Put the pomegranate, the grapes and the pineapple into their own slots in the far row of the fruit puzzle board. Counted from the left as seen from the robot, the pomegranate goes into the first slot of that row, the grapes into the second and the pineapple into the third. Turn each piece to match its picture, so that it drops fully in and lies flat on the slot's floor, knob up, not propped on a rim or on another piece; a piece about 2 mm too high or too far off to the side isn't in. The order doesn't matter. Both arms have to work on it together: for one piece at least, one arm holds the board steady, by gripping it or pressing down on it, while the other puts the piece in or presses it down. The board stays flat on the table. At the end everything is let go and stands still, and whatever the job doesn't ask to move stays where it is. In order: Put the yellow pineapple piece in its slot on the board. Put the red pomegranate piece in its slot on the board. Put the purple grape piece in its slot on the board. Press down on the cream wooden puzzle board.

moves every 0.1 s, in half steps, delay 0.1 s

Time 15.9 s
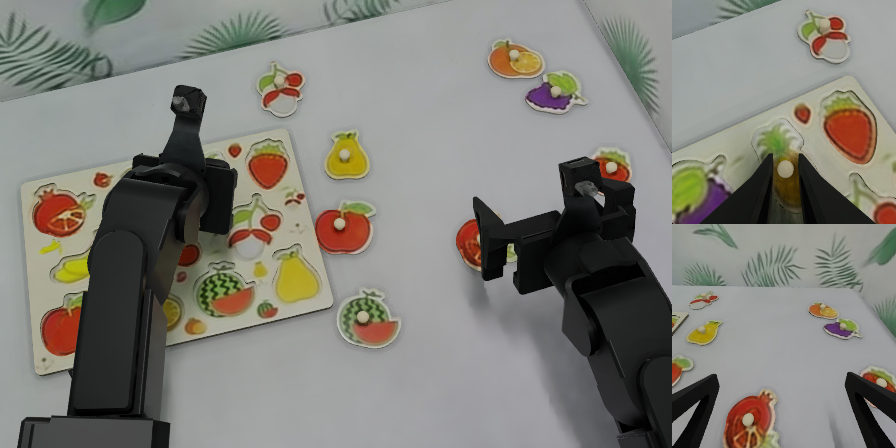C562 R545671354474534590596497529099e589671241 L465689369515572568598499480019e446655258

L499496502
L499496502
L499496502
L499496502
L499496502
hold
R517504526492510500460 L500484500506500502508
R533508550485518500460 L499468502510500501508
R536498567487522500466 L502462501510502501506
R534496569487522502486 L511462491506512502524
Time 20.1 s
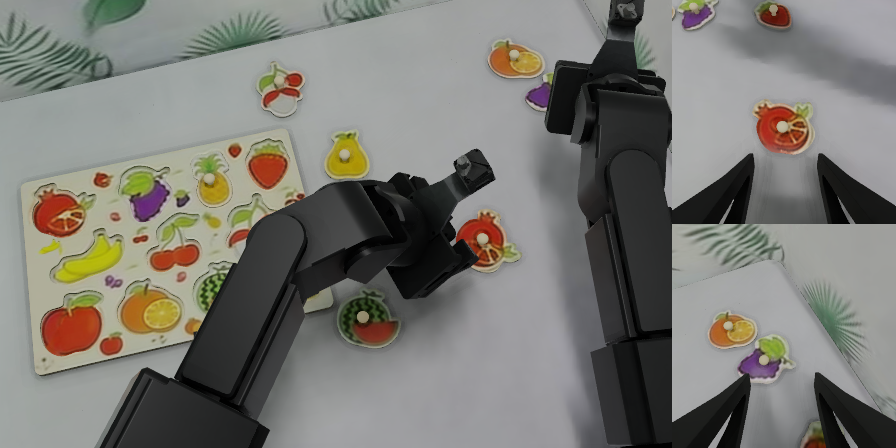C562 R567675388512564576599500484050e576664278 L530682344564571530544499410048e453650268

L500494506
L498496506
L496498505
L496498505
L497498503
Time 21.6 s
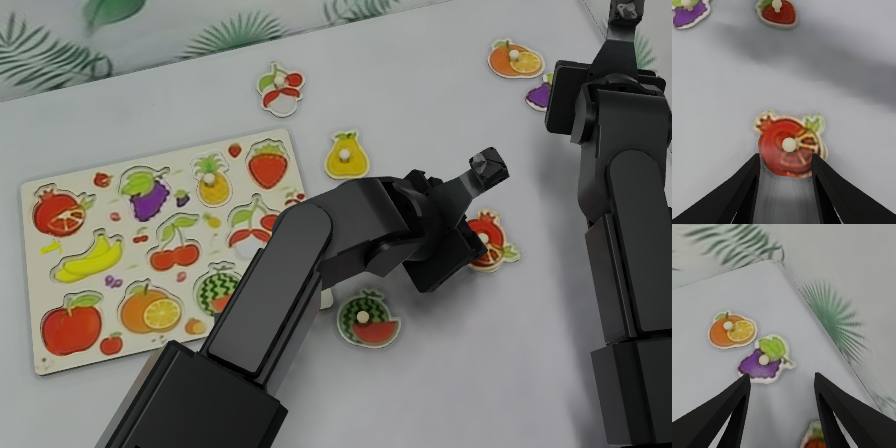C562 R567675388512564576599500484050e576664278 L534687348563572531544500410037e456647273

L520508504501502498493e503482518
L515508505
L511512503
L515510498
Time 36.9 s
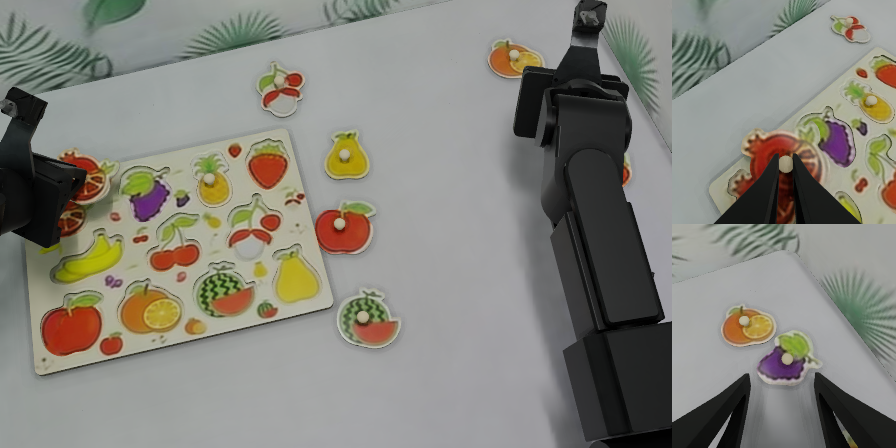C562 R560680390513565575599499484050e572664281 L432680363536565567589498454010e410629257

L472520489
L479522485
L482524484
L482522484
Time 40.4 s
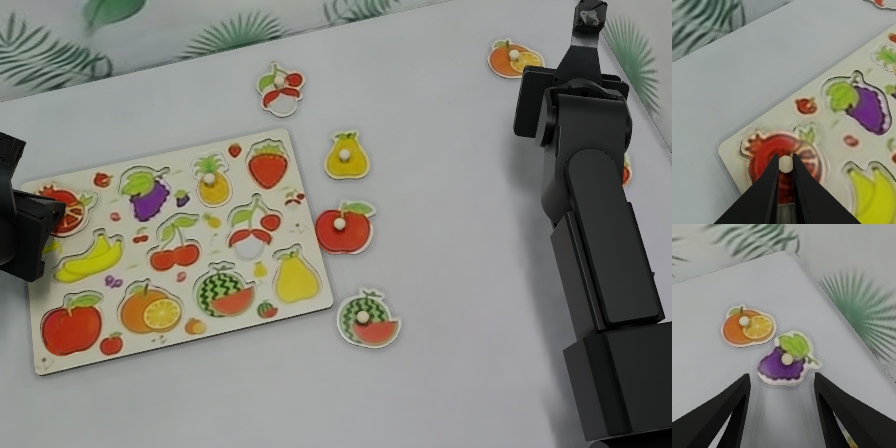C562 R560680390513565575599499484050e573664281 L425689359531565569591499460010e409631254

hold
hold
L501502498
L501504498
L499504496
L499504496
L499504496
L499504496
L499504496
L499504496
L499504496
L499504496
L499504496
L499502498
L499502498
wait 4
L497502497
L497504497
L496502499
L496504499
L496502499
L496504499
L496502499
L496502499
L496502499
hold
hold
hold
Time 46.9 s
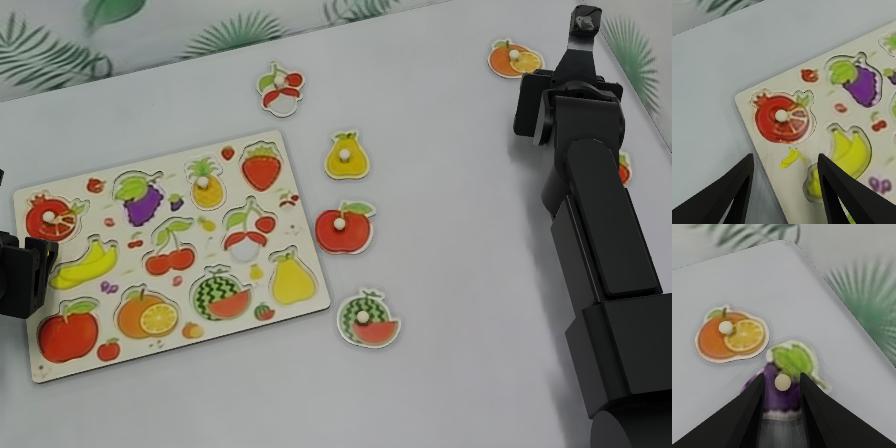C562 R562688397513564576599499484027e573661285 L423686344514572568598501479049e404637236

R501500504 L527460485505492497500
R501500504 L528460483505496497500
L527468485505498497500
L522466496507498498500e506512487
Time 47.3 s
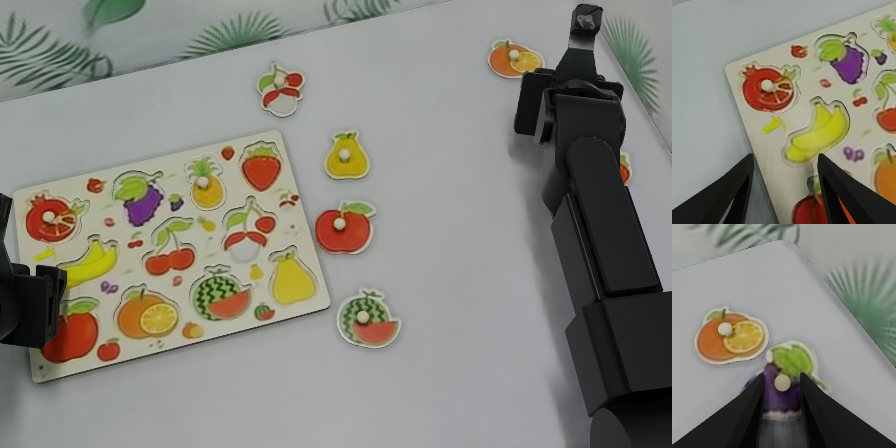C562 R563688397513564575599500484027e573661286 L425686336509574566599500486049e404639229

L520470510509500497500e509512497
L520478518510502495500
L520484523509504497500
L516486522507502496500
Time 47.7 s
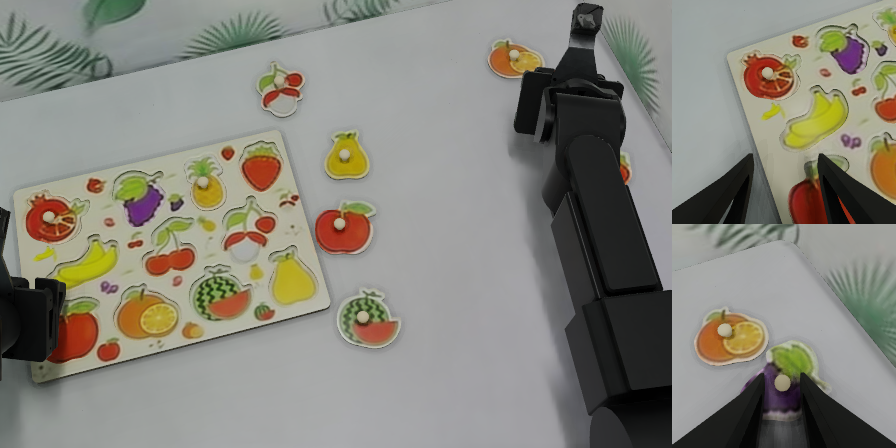C562 R563688397513565575599500484027e573661286 L425686334507574567599501488049e405640226

L519492520506502495500
L523492522507504496500
L525486522507504496500
L527482521507504496500
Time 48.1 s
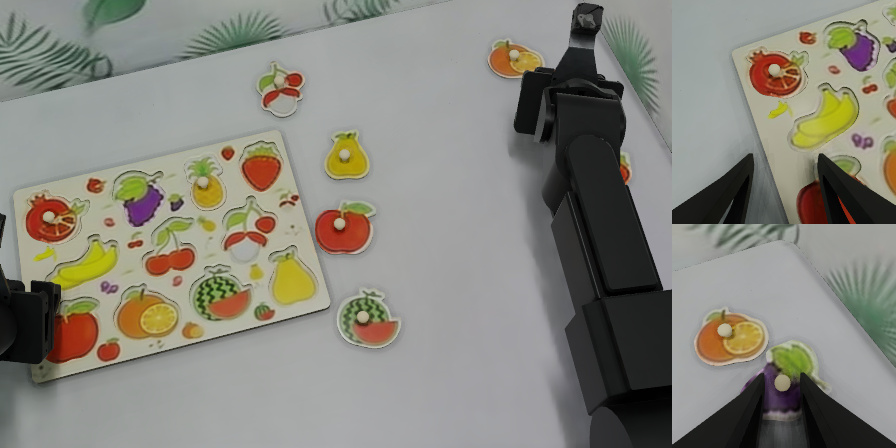C562 R563688397513565575599500484027e573661286 L423688334506574567599502489049e405640226

L528478523508504494500
L528478523508504494500
L528476523508504494500
L528476523507504496500
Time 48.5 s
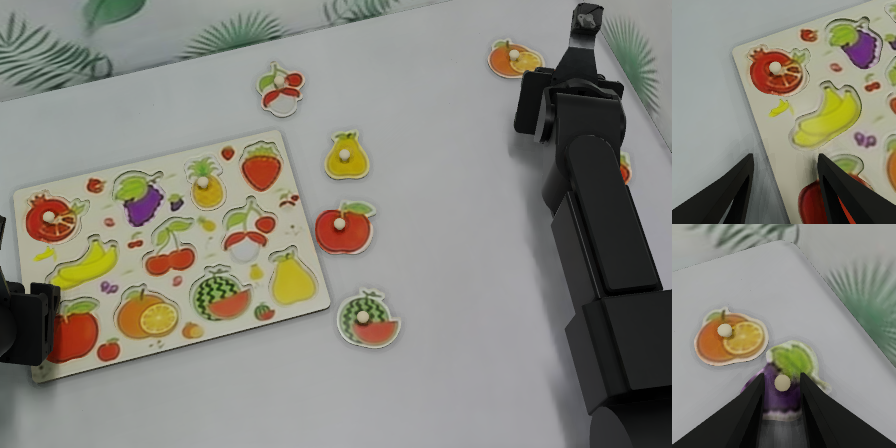C562 R563688397513565575599500484027e573661286 L423688334506574567599502489049e405641226

L523478520506502495500
L512480514
L507482512
L503488509
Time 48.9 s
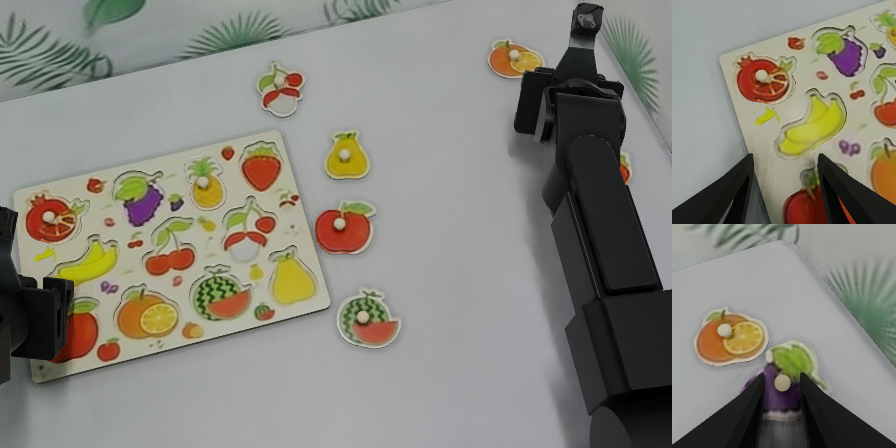C562 R563688397513565575599500484027e573661286 L426687336509573568599500488049e406642227

L503496503
hold
hold
hold
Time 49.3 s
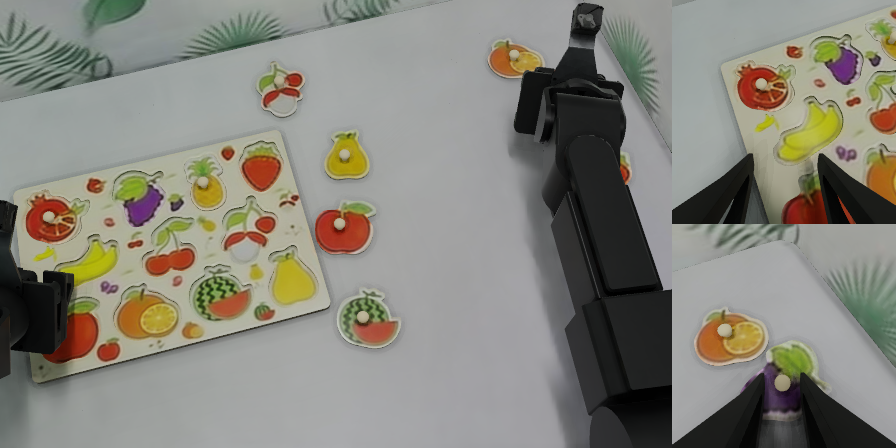C562 R563688397513565575599500484027e573661286 L427686336509572569599500488049e406641228

hold
R500500500500500500473
R500500500500500500473
R500500500500500500486
R500500500500500500491
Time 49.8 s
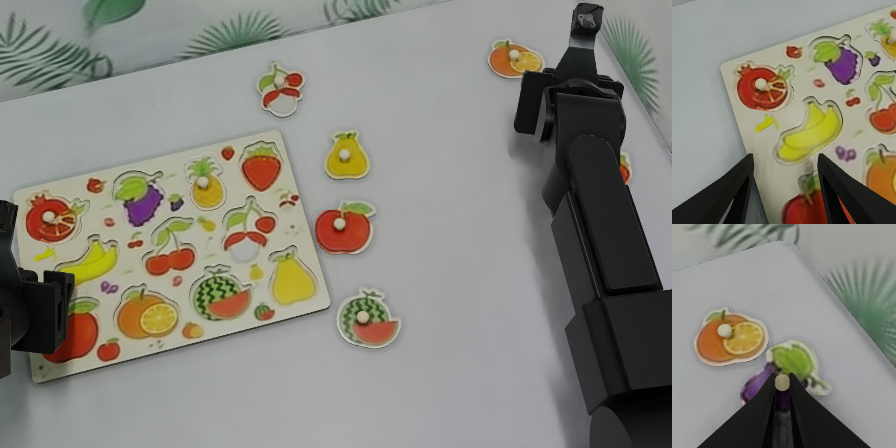C562 R563688397513564575599500484010e573661286 L427686336509572569599500488049e406641228

R500500500500500500491
R500500500500500500491
R500476500506500500491
R500452500513500500491
R477440493511488499491
R453444484505476497491
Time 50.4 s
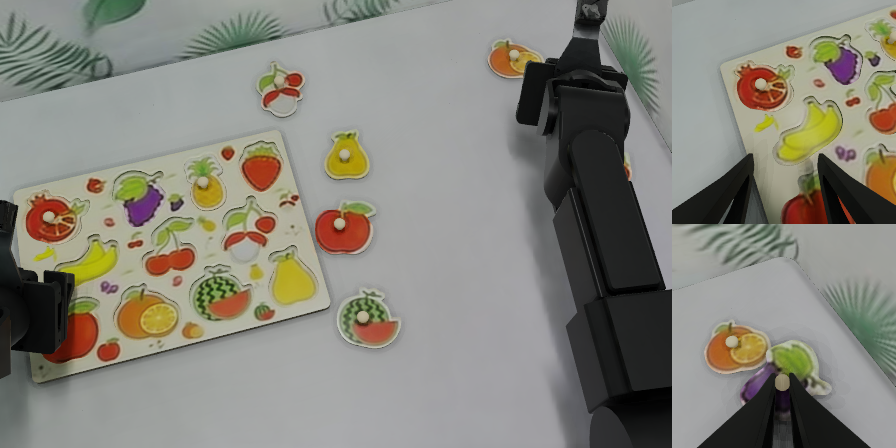C562 R562682398511562578599501485010e573661286 L427686336509572569599500488049e406641228

R458464481501478496491
R453484477501480496491
R445496475501480496491
R431506471499476498491
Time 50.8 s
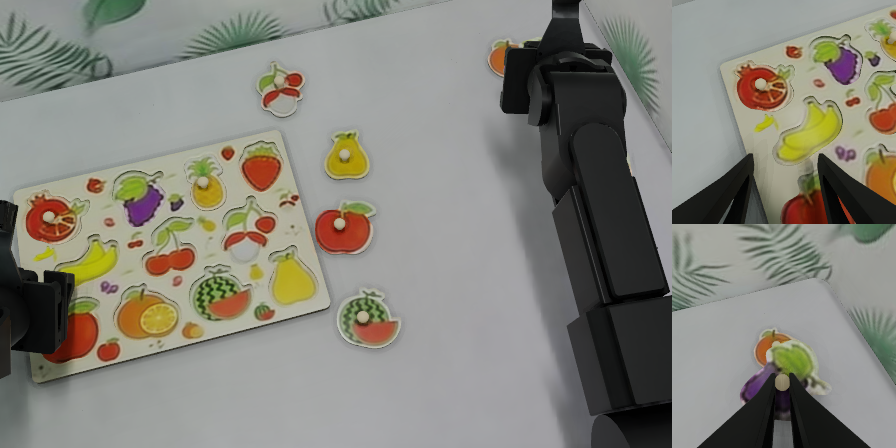C562 R552674397500560580600501499010e574661285 L427686336509572569599500487049e406641228

R424508469498476499491
R421508470499476498491
R416508468498476499491
R407512463496474501491
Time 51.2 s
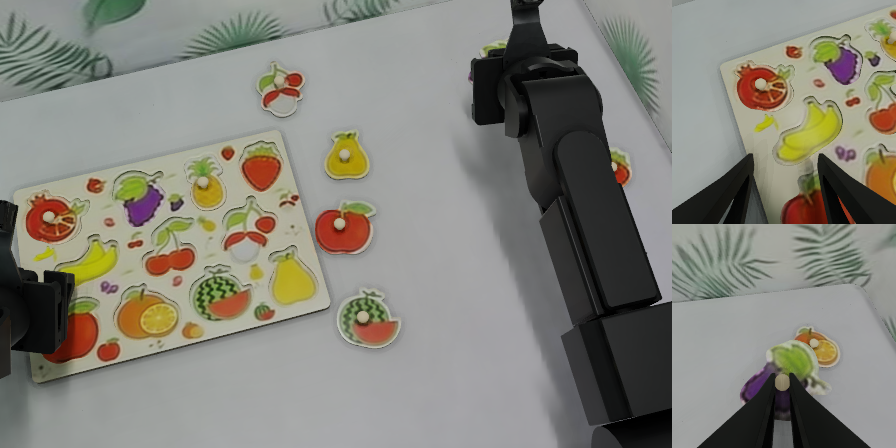C562 R541674394490560579599498514010e573661285 L427686336509572569599500487049e406641228

R407512463496474499491
R412510465498476499491
R412510467498476501491 L501506498
R410508466498474501491 L501512496
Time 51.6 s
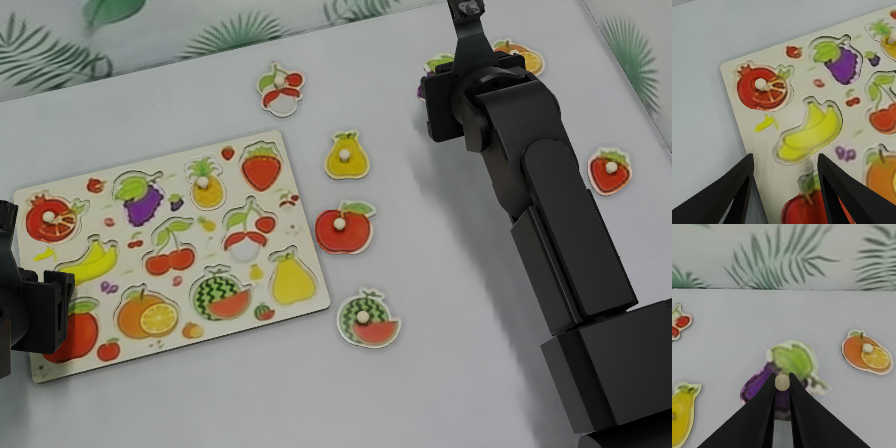C562 R526674390478562576595498530010e571661285 L427686336509572569599500487049e406641228

R409508468498474499491 L502516494
R409510468498476499491 L500522494
R408504472498474501491 L498524493
R407496476498474501491e482488520 L496524493
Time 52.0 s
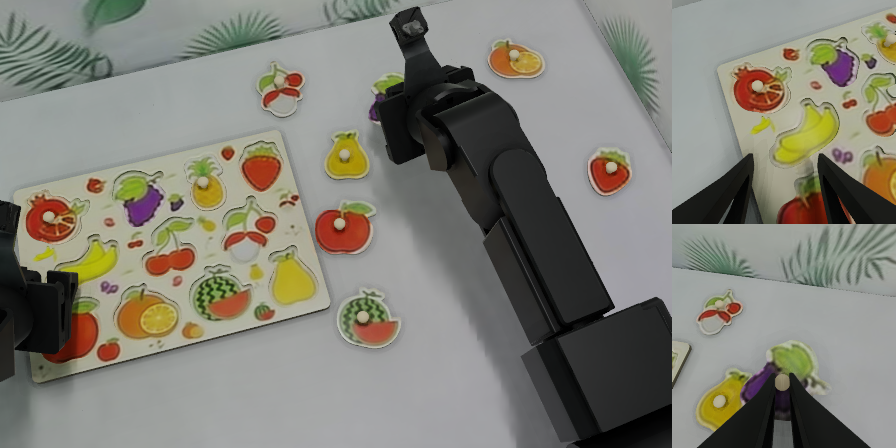C562 R512676385466563570589498545010e568661285 L428686337510571570599499487049e406642228

R410494479500476500491 L495524490
R411498477501474498491 L497524491
R414502474498476499491 L497522491
R408502472498476501491 L499522489
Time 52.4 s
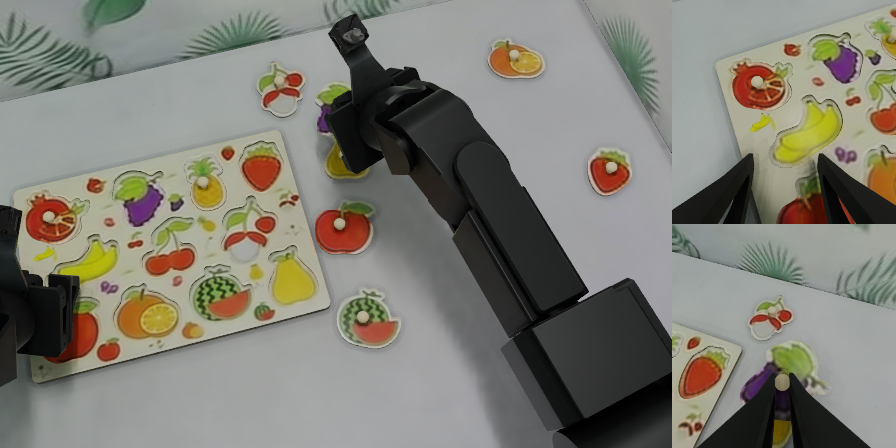C562 R498676382456564563581497559010e565659289 L428688337509571570599499488049e407642228

R406498474499474502491 L500524487
R410500473498474499491e474478530 L500524487
R412502473498476499491e474474532 L498522487
R414502474501474496491 L497522489
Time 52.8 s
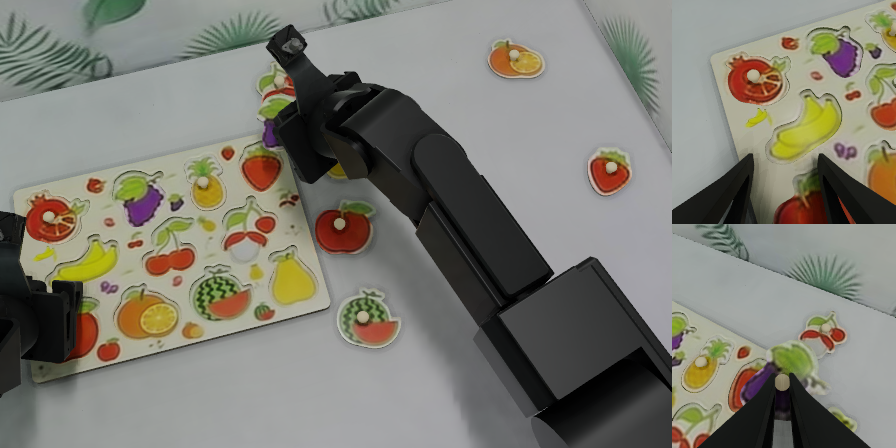C562 R483676378446564554570499571010e561655294 L428689336510571570599499488049e407643227

R414504472499476498491 L498522487
R409504470498476499491 L497520489
R407504470498474501491 L497516491
R413508470496476499491 L496514493
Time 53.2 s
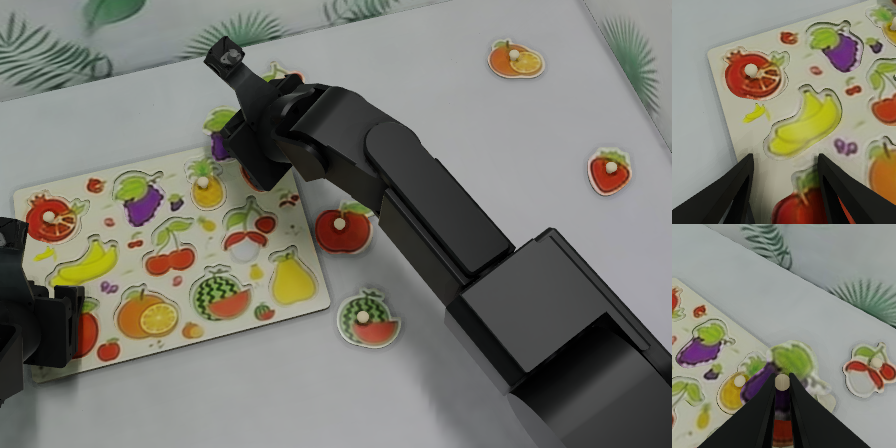C562 R469677374438565545558498581010e555650299 L428690335510571570599499488049e407643226

R421514472497478497491 L496514493
R425518471499478498491e461456532 L496514493
R437520475499480498491e465454531 L496514493
R453520482500484494491 L496514493
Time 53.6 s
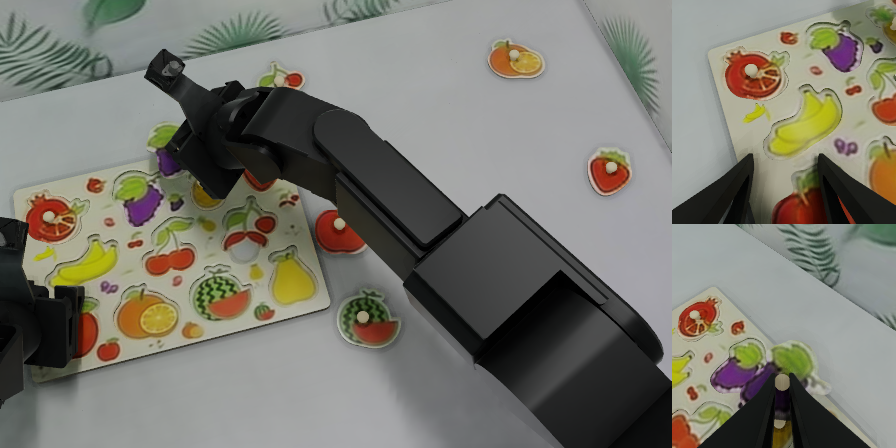C562 R455679371432564535546500589010e548643305 L428690335509571570599499488049e407643226

R462516482499490496491 L496512493
R468516476499492498491 L496512493
R476516474 L498512493
R484516478 L498512493
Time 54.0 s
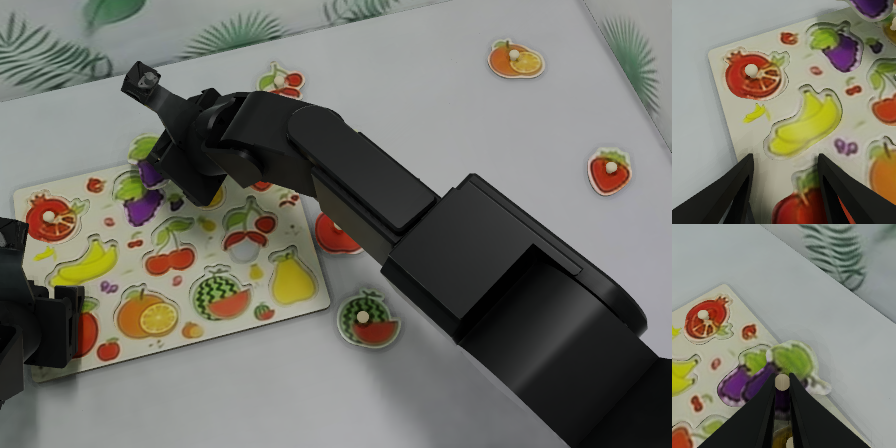C562 R451682369431566531541500591010e545639308 L428690335509570570599499487049e407643226

R484514478 L498512493
R482518476 L498512493
R483520474e496498499 L498512493
R483524472e496500499 L498512493
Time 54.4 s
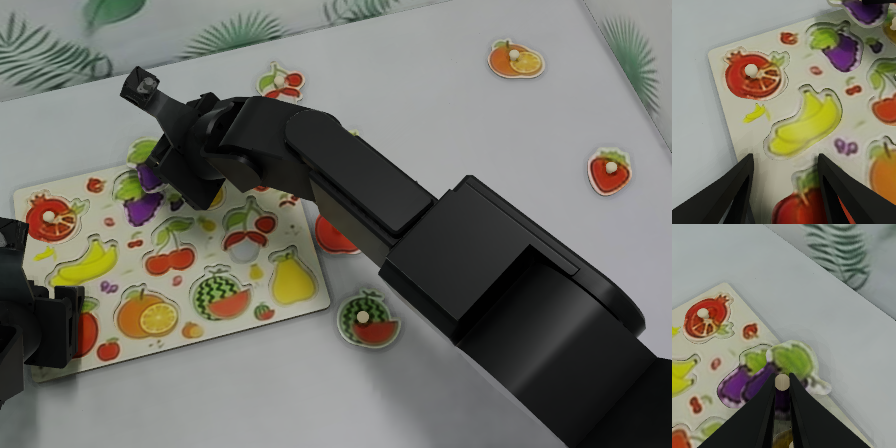C562 R450683369431565532541500591010e544638308 L428690335509570570599499487049e407643226

R490520476 L498512493
R498514487 L498512493
R497510491 L498512493
R497508491 L498512493
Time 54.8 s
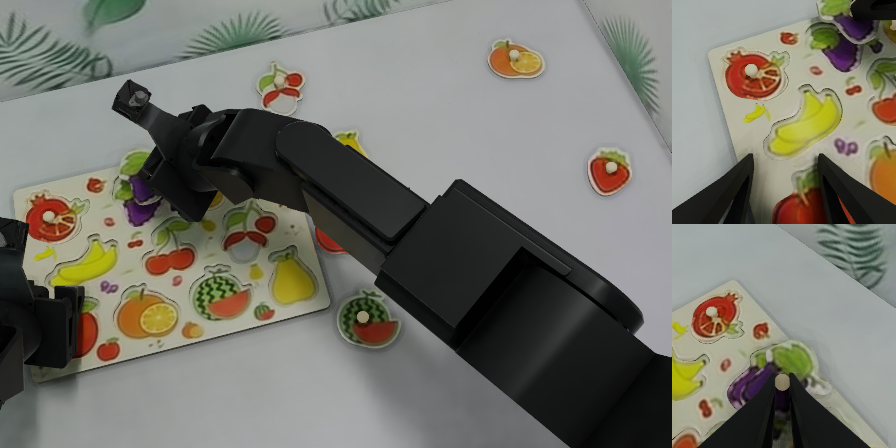C562 R448684367431565530540500592010e544638308 L428690335509570570599499487049e407643226

R497510489 L498512493
R497510489 L498512493
R497508491 L498512493
R498508491 L498512493
R498508491 L498512493
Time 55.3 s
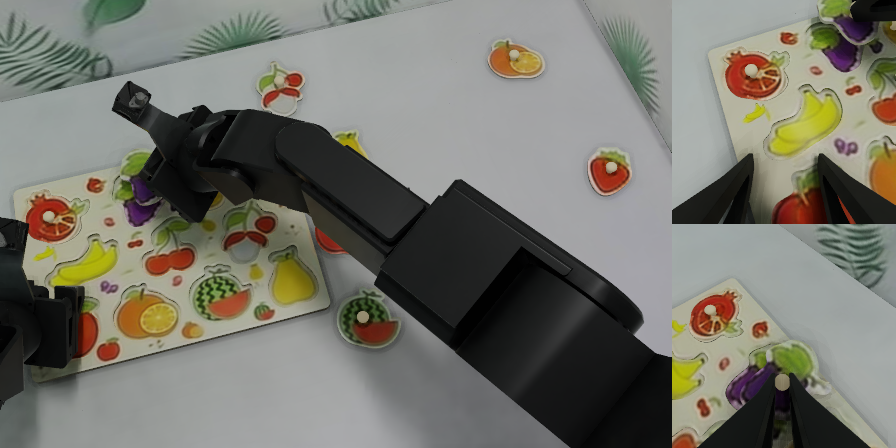C562 R448685367431566531540499592010e544638308 L428690335509570570599499487049e407643226

R498506493 L498512493
R497502497 L498512493
R496498499 L498512493
R496496499 L498512493
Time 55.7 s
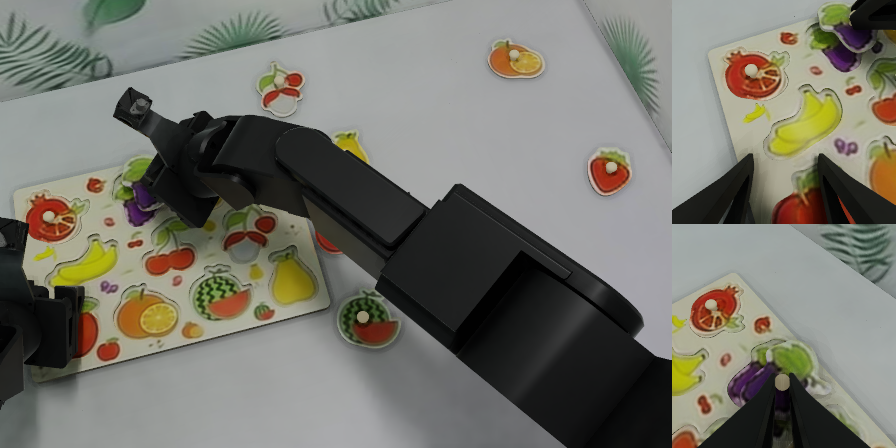C562 R449686366431566530540499592010e544639307 L428690335509570570599499487049e407643226

R496496499 L498512493
R496496499 L498512493
R496498499 L498512493
R496498499 L498512493
L498512493
L498512493
L498512493
L498512493
L498512493
R495502496 L498512493
R492506491 L498512493
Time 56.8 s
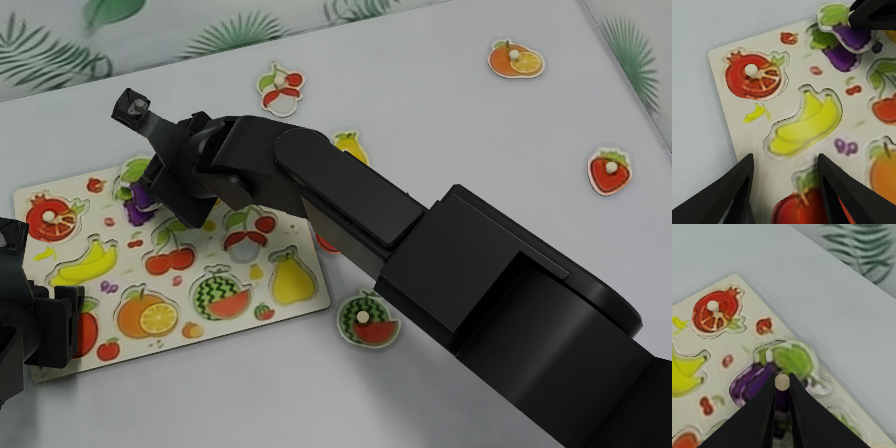C562 R448686366431566530540499592010e543638307 L428690335509570570599499487049e407643226

R489510488500498500491 L498512493
R491514487500496500491 L498512493
R498518491 L498512493
R502518494 L498512493
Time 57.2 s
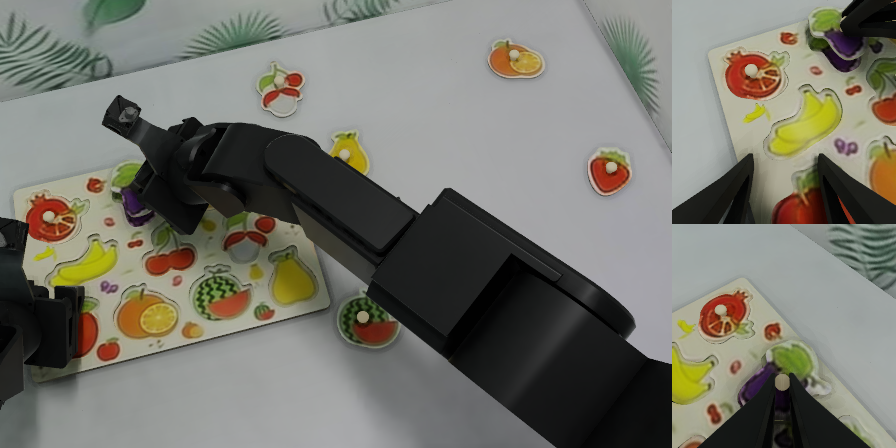C562 R446686364430565530538498592010e542638307 L428690335509570570599499487049e407643226

R502518494 L498512493
R502516494e502492507 L498512493
R504512495e502492507 L498512493
R510508503 L498512493
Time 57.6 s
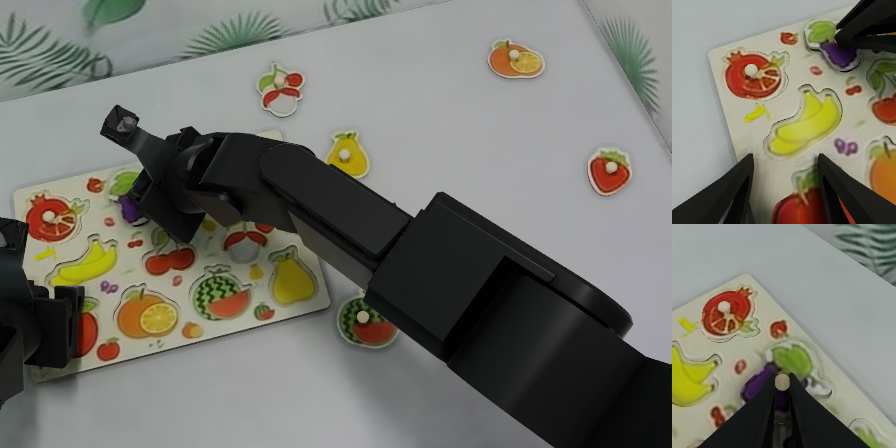C562 R444688362430565529538499593010e541638307 L428690335509570570599499487049e407643226

R511502512 L498512493
R513502512 L498512493
R515502513 L498512493
R509500511 L498512493
R510502509 L498512493
R510502509 L498512493
R510502509 L498512493
R510502509 L498512493
R507502506 L498512493
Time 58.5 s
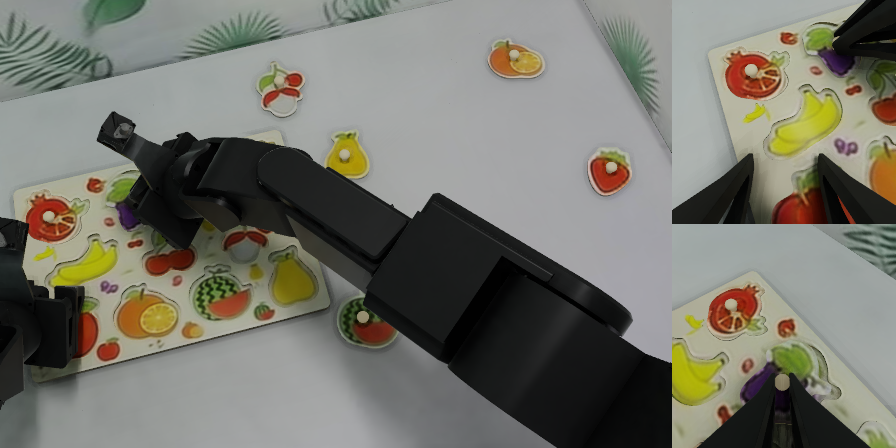C562 R444689361430565529537499593010e541638307 L428690335509570570599499487049e407643226

R503502503 L498512493
L498512493
L498512493
L498512493
L498512493
R504502501 L498512493
R507502504 L498512493
R510502507 L498512493
R512502510 L498512493
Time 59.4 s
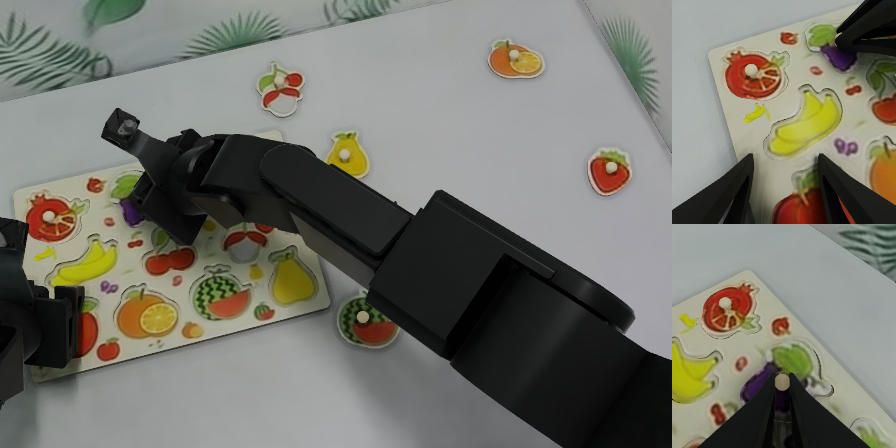C562 R445689362430565529537499593010e542637308 L428690335509570570599499487049e407643226

R508502507 L498512493
R503498505 L498512493
R503498505 L498512493
R503498505 L498512493
R503498505 L498512493
R503498505 L498512493
R503498505 L498512493
R503498505 L498512493
R503498505 L498512493
R503498505 L498512493
R503498503 L498510493
R503498503 L498512493
R503498503 L498512493
R501500502 L498512493
R501502502 L498512493
R501502502500500500516 L498512493
R503502503500500500516 L498512493
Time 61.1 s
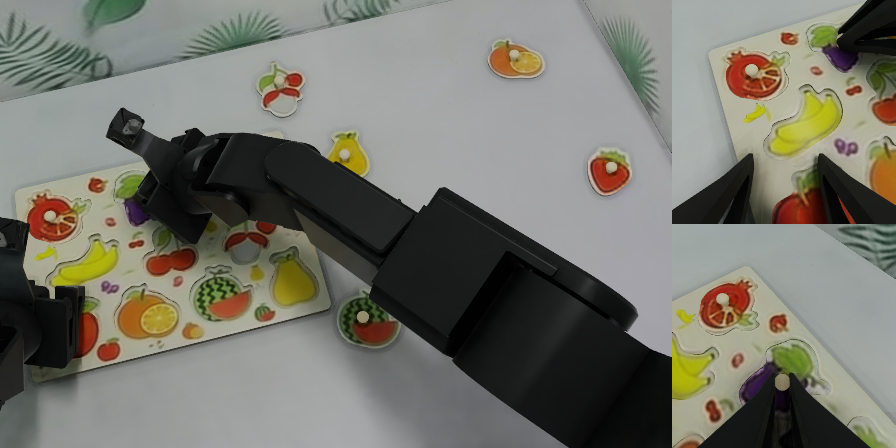C562 R446689363430566528537499593011e542637308 L429690335510570571599499487049e407643226

R503502503500500500514 L498510493
R496504493 L498510493
R496504493 L498510493
R494504492 L498512493
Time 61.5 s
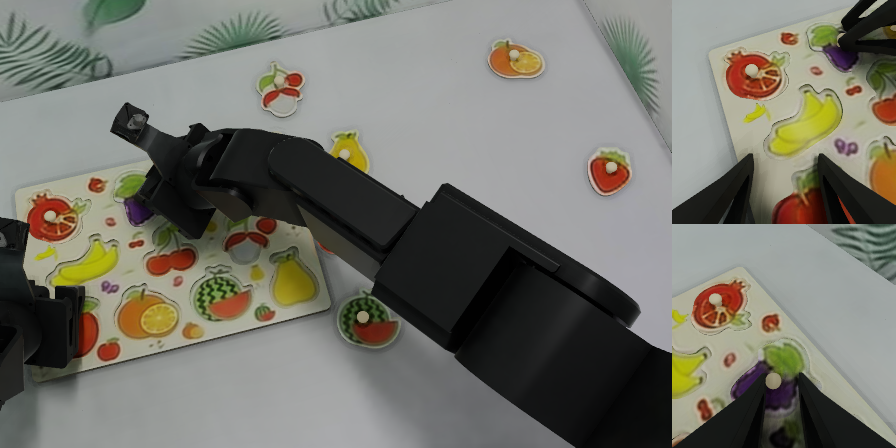C562 R447689364430565529538499593025e543637309 L429690335510570571599499487049e407643226

R496502493 L498512493
R495502494 L498510493
R493500494 L498510493
R495502494 L498512493
R495502494 L498512493
R495500494 L498512493
R495500494 L498510493
R495500494 L498510493
R495500494 L498510493
R495500494 L498512493
R497500497 L498510493
L498512493
L498512493
L498510493
R498500493500500500505 L498510493
R495500488500500500505 L498510493
R492500485 L498512493
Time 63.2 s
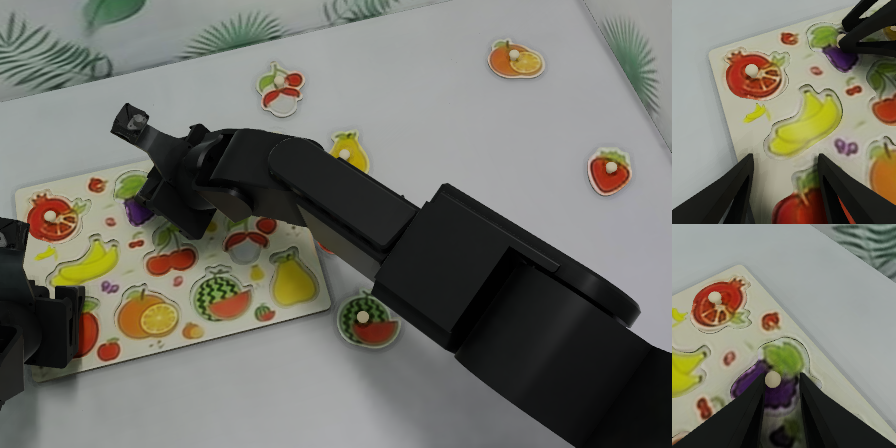C562 R447689364431566529538498593028e543637308 L429690335510570571599499487049e407643226

R492502485 L498512493
R495502490 L498510493
R496502493 L498510493
R496500493 L498512493
R498502493 L498510493
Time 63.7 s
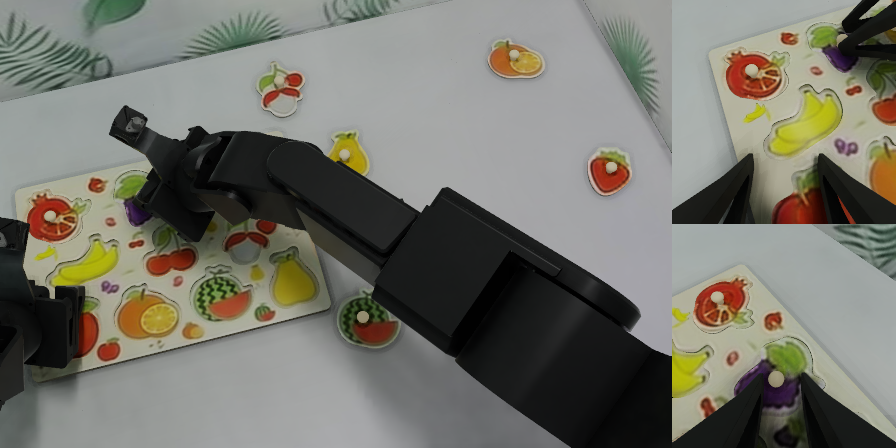C562 R447689363431566529538499593029e543637308 L429690335510570571599499487049e407643226

R497502495 L498510493
L498510493
L498510493
L498510493
L498510493
L498510493
L498512493
L498512493
R500480500503500505509 L492490506503500503500
R500458500508500509509 L487470521509500505500
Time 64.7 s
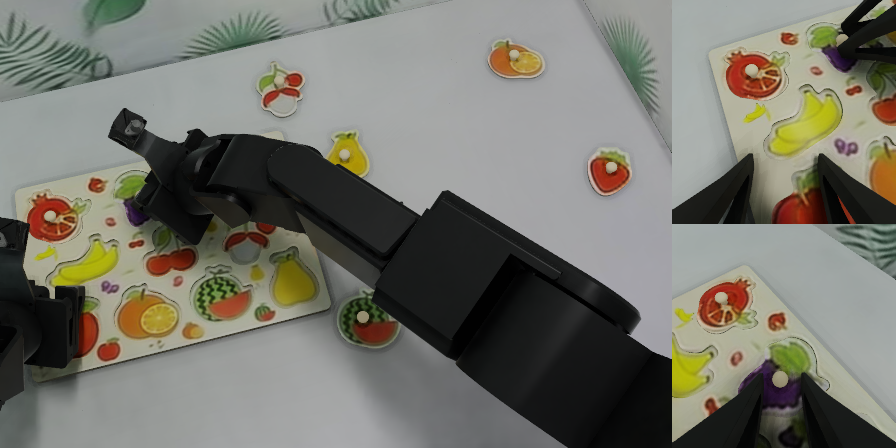C562 R447689363430565529538499593031e543638307 L428690335510570571599500487049e407643226

R498428499514500515518 L488436519517500507500
R506406514520502518514 L490400518524500509500
R508430515513502512508 L501406517524502505500
R505464510507500504500 L498430514516502503500
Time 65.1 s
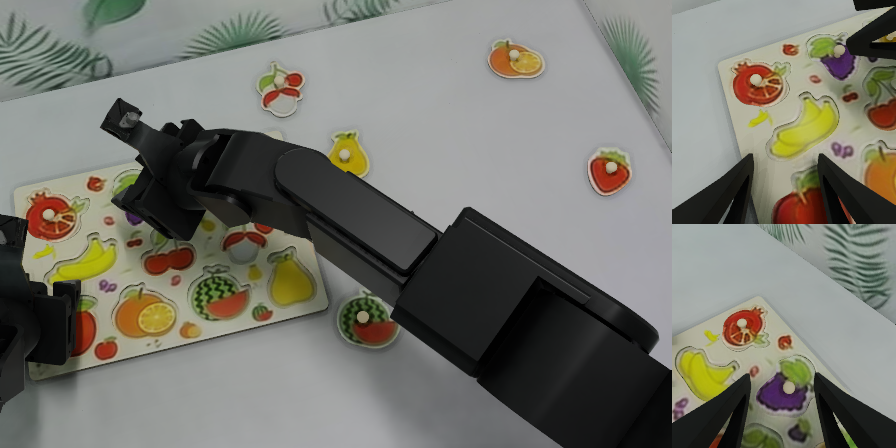C562 R445678361425557533538495593049e547642306 L428686336507567574599504487049e407643226

R504490507 L494456513510500503500
R506498508 L492462512508502502500
R508498509 L494462513508502500500
R508498509 L492460512510500501500
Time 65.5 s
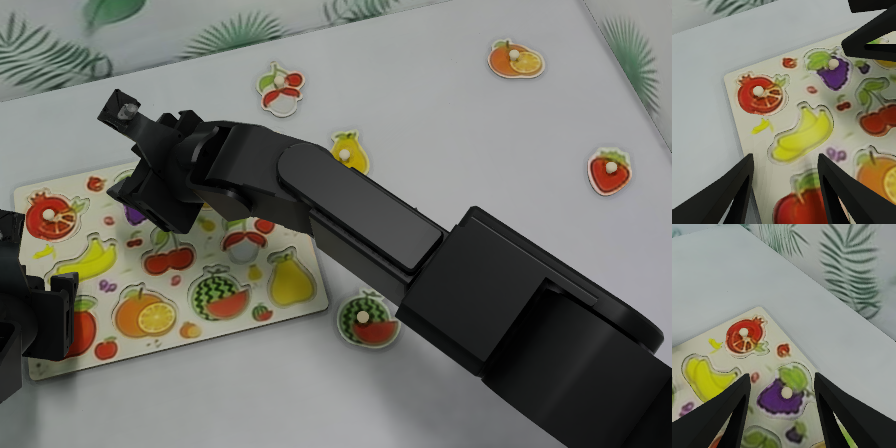C562 R445676361424556534537495593050e548642306 L428684336506566575599505488049e406643225

R508498509 L493466510508500502500
R506498508 L497476510
R503496505 L498484508
R501496504 L498488506
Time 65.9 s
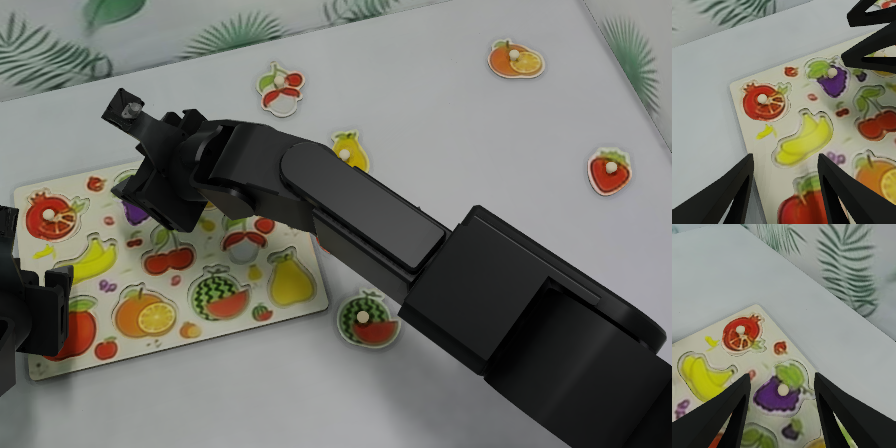C562 R446676362425556534538494592050e549642306 L428680337506564577599506487049e406642225

R499496504 L499494502
R499496504
hold
hold
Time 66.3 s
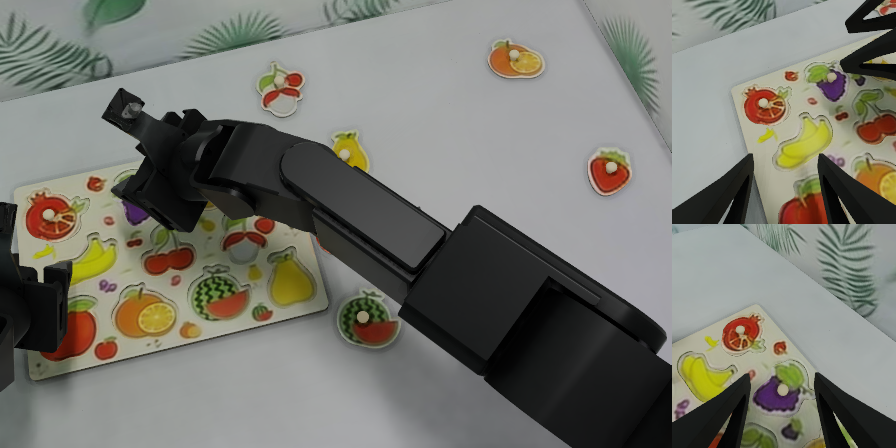C562 R446676362425556534538494592050e549642306 L428680337506563577599506487049e406642225

hold
hold
hold
hold
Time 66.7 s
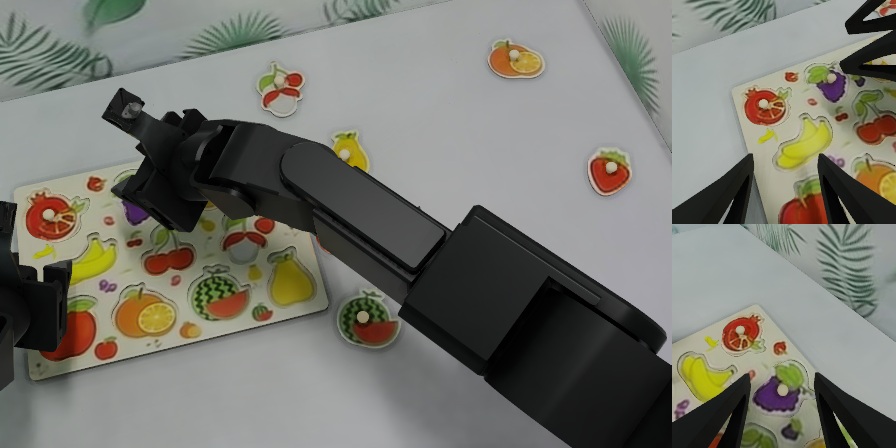C562 R446676362425556535538494592050e549642306 L428679337506563577599506487049e406642225

hold
hold
hold
hold
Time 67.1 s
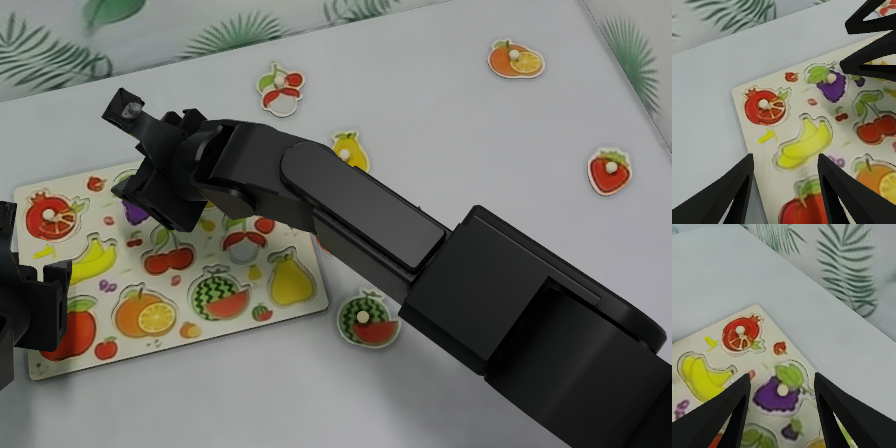C562 R446676362425556535538494592050e549642306 L428679337506563577599506487049e406642225

hold
hold
hold
hold
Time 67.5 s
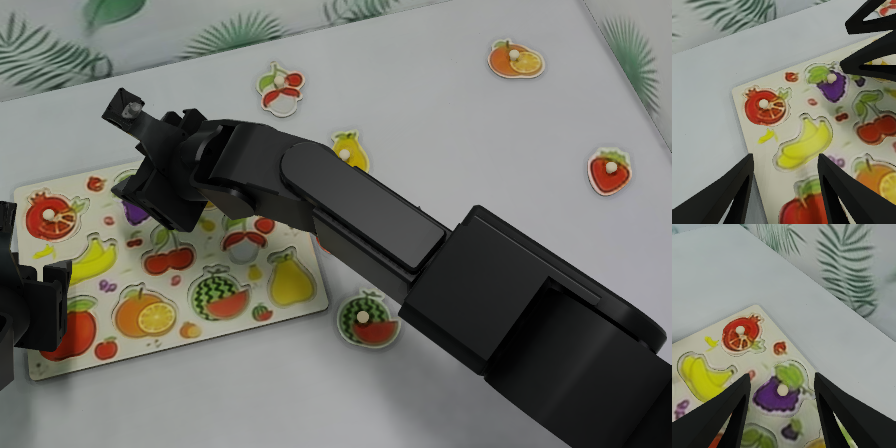C562 R446676362425556535538494592050e549642306 L428679337506563577599506487049e406642225

done
